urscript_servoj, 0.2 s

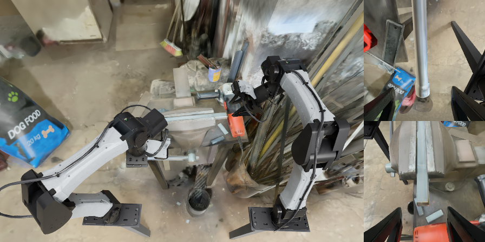R joints 8 112 107 -85 -48 -88, 347 -137 217, -10 73 -67, 99 12 -1, 52. L joints -41 74 68 -83 -13 45, 176 205 170, 16 16 -97, -98 -6 -17, 66. Camera -120 39 892, 52 2 -86, 3 -100 -1
servoj([0.1369, 1.9492, 1.8667, -1.4850, -0.8347, -1.5441]) # right
rq_move(119) # right
servoj([-0.7200, 1.2887, 1.1926, -1.4541, -0.2274, 0.7780]) # left
rq_move(83) # left

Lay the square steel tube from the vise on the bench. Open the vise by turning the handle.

servoj([0.1868, 1.9213, 1.7664, -1.3490, -0.8282, -1.4661]) # right
rq_move(120) # right
servoj([-0.6929, 1.2802, 1.0984, -1.3559, -0.2259, 0.8072]) # left
